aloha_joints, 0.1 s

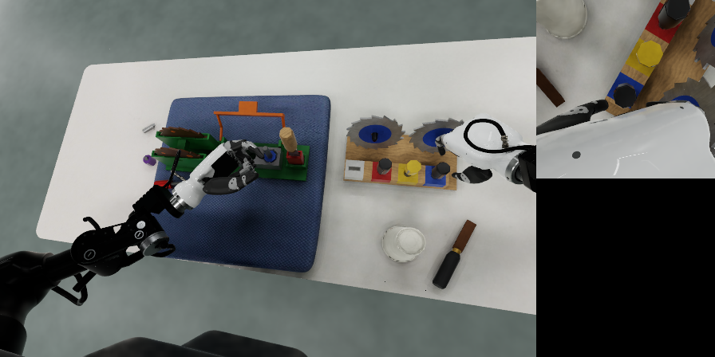R joints 54 -53 10 71 -110 7 21, 437 -331 112, -13 23 -97, 87 50 0, 39, tips -37 117 223, -30 171 204, -40 120 159, -60 125 150, -80 130 142. L joints -28 29 -21 -94 38 14 -23, 368 7 241, 4 -89 45, 99 -4 -16, 29, tips 36 122 223, 32 168 208, 41 123 159, 61 128 151, 82 135 145. Camera 228 -136 745, 22 23 -95, 14 -97 -20
[-0.484, 0.512, -0.373, -1.635, 0.656, 0.248, -0.400, 0.32, 0.036, 0.122, 0.223, 0.032, 0.168, 0.208, 0.041, 0.123, 0.159, 0.061, 0.128, 0.151, 0.082, 0.135, 0.145, 0.936, -0.927, 0.176, 1.234, -1.917, 0.125, 0.371, 0.40, -0.037, 0.117, 0.223, -0.030, 0.171, 0.204, -0.040, 0.120, 0.159, -0.060, 0.125, 0.150, -0.080, 0.130, 0.142]

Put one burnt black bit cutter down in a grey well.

[-0.484, 0.512, -0.373, -1.635, 0.656, 0.248, -0.400, 0.37, 0.036, 0.123, 0.223, 0.032, 0.168, 0.208, 0.041, 0.123, 0.159, 0.061, 0.128, 0.151, 0.082, 0.135, 0.145, 0.919, -0.906, 0.170, 1.223, -1.922, 0.106, 0.358, 0.47, -0.037, 0.118, 0.222, -0.030, 0.170, 0.204, -0.040, 0.120, 0.159, -0.060, 0.125, 0.150, -0.080, 0.130, 0.142]
